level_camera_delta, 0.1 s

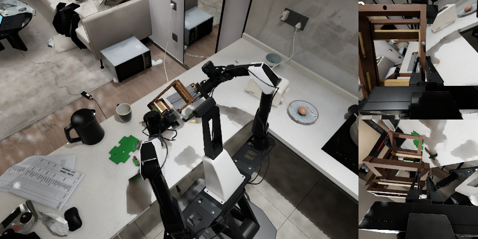R 66 903 775, -76 51 -40, 65 53 -54, 15. L -1 920 714, 62 13 78, 64 50 -59, 10. Camera 1154, 0 81 58, 100 0 0

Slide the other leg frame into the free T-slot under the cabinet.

R495495505500500501497 L500500500500500500490
